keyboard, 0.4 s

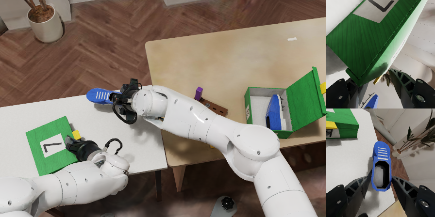R -161 946 564, -52 71 48, 11 -50 86, 47. L -319 990 427, -66 42 62, -60 -80 -10, 44. Camera 1051, 0 88 48, 100 0 0

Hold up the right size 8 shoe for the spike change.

R> d5 r16 s3 k2 q2 j4 x43 L> d20 r16 s16 e1 j1 z32
